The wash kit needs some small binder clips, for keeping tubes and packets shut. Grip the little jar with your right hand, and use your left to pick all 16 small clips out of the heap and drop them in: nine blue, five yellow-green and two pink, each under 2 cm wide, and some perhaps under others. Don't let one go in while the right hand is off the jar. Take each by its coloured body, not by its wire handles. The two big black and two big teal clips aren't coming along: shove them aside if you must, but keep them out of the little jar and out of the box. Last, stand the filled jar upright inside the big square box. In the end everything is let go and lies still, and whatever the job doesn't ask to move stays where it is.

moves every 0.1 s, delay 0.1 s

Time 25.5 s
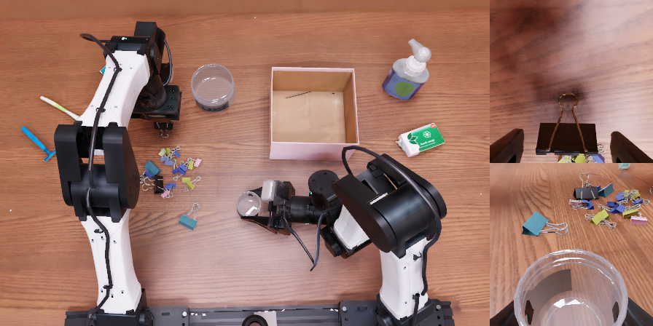C571 R501721301406531514515500599050 L453715348502600498600498498058

L500476480502467501505
L499474456501447501500
L499463444504433501500
L500461438506424502500
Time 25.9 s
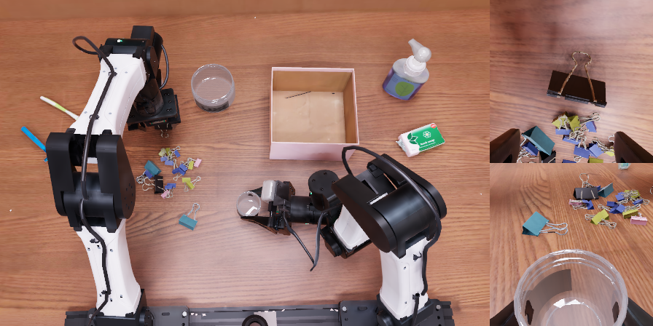C571 R501721301406531514515500599050 L453711334501600494594501535061

L500466435505419502500
L500480442503423501500
L500491452503429501500
L501513472502451501500
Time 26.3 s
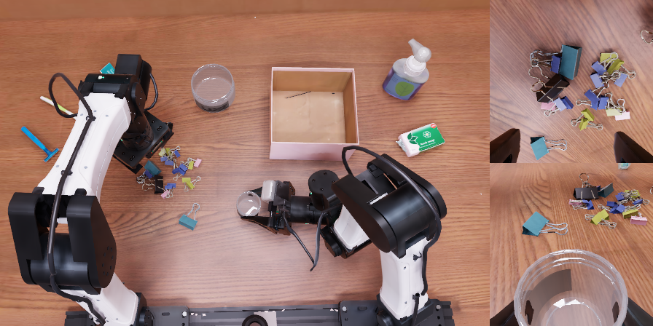C571 R501721301406531514515500599050 L454703314500600498546501589061

L502529486502470500500
L502531493500484500500
L502525491498492500500
L502515494498495500500
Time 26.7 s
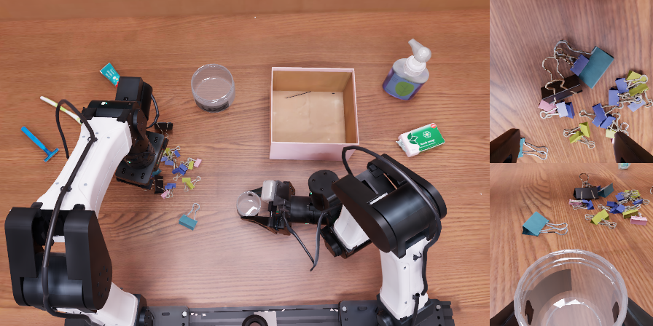C571 R501721301406531514515500599050 L455711313500600501524499597061

L502510494498497500500
L502505495
L502504495
L502504495
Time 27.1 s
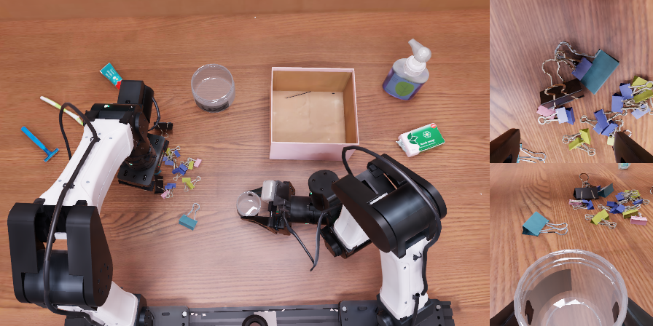C571 R501721301406531514515500599050 L455713312500600501524499597061

L502504495
L502503496
L502502498
L502500499
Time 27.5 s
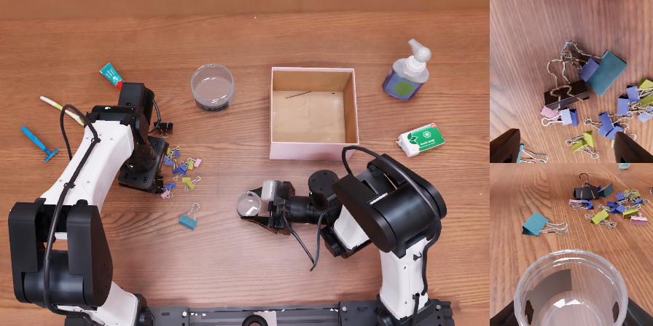C571 R501721301406531514515500599050 L455714311500600499522501598061

L502500500
hold
hold
hold
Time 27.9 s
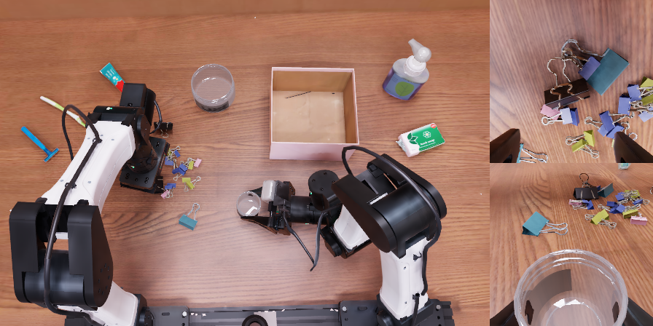C571 R501721301406531514515500599050 L456714311500600499522501598061

hold
L501511498
L501523497
L500531495
L500535495
L500528495
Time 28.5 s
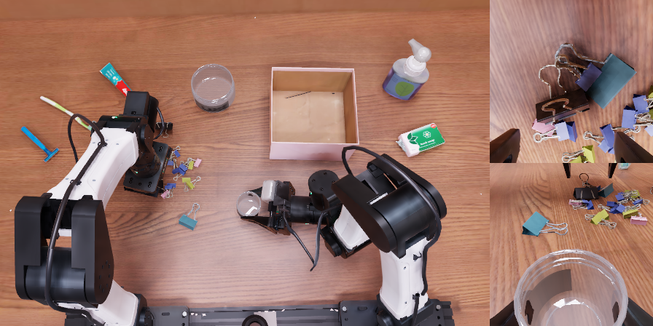C571 R501721301406531514515500599050 L456724311500600501522498598061

L500521496
L500511498
L500508499
L500505498
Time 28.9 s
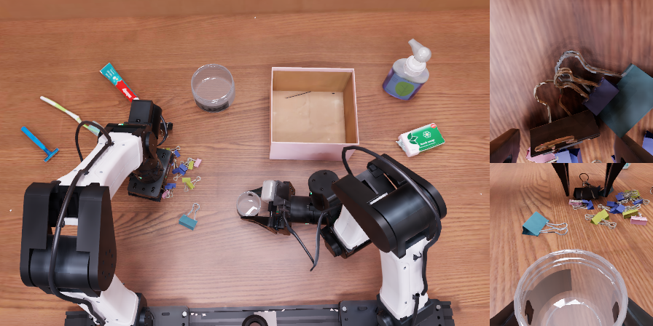C571 R501721301406531514515500599050 L456727311500600501522499598061

L500504499
L500503499
L500503499
L500502499
L500502499
L500502499499500500495
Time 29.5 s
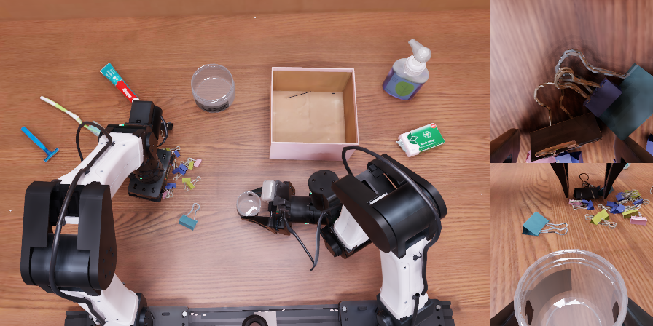C571 R501721301406531514515500599050 L456728310500600500522500598061

L500501500500500500495
L500500500500500500490
L500500500500500500490
L500500500500500500490
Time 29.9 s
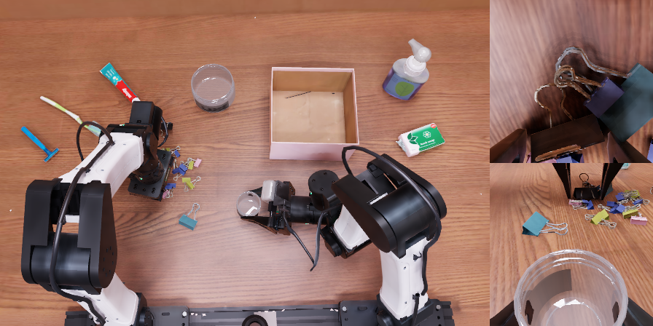C571 R501721301406531514515500599050 L456728310500600500522500598048

L500500500500500500490
L500500500500500500490
L500500500500500500490
L500500500500500500495
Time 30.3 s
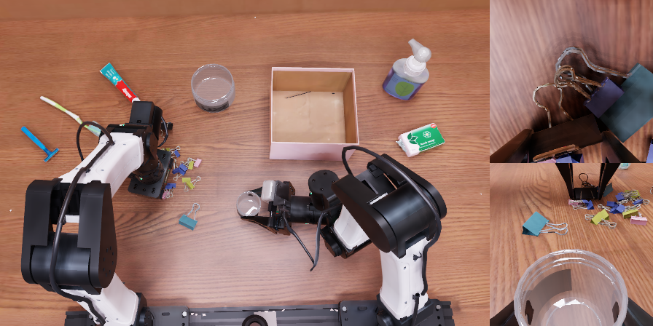C571 R501721301406531514515500599050 L456728310500600500522500598044

L500500500500500500495
L500493506500500500495
L501486513500500500505
L501477514
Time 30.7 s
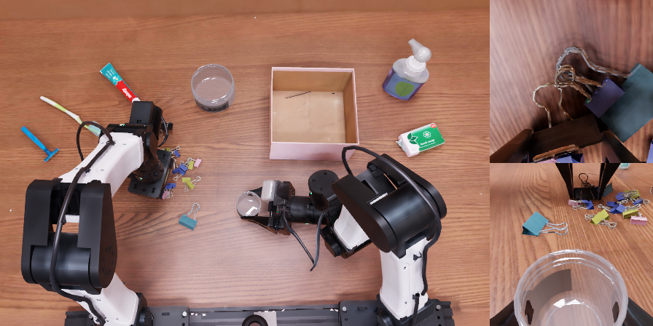C571 R501721301406531514515500599050 L456727311500600498522502598044

L501471514
L500469506
L500465504504500500500
L500467503506500500500
